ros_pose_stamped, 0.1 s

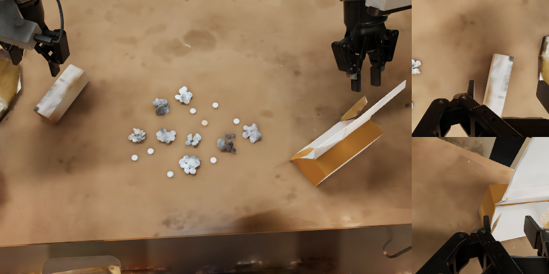R 485 -327 153, -72 -5 -69, -24 95 19, 45. L 593 293 180, -22 14 -97, 43 90 3, 75. Camera 120 37 851, 39 -6 -92, -14 -99 0
right_pose: {position: {x: 0.4847, y: -0.3267, z: 0.1531}, orientation: {x: 0.150, y: -0.908, z: -0.039, w: 0.390}}
right_gripper: {position: 0.0447}
left_pose: {position: {x: 0.5928, y: 0.2932, z: 0.1797}, orientation: {x: -0.218, y: -0.967, z: -0.044, w: 0.122}}
left_gripper: {position: 0.0749}

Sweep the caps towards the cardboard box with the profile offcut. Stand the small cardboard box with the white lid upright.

right_pose: {position: {x: 0.4976, y: -0.3291, z: 0.1284}, orientation: {x: 0.175, y: -0.872, z: -0.045, w: 0.454}}
right_gripper: {position: 0.0441}
left_pose: {position: {x: 0.6261, y: 0.2861, z: 0.1604}, orientation: {x: -0.248, y: -0.952, z: -0.053, w: 0.169}}
left_gripper: {position: 0.0746}
